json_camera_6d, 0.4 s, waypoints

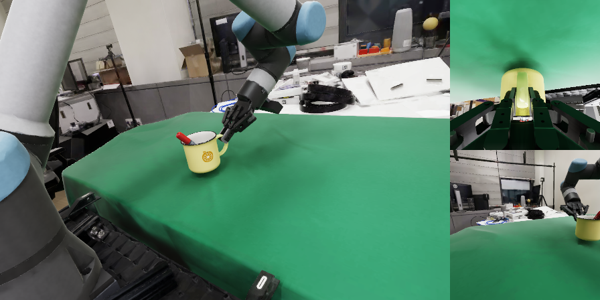R 1 -41 679, -56 83 -4, 46 27 -84, 15. Camera 314, -17 -90 -39
{"arm": {"position": [0.001, -0.041, 0.679], "rotation": [0.688, 0.488, 0.537, 0.464, 0.273, -0.843], "gripper": 0.015}}

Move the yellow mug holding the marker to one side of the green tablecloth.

{"arm": {"position": [-0.048, -0.080, 0.787], "rotation": [0.755, 0.508, 0.414, 0.272, 0.331, -0.904], "gripper": 0.000}}
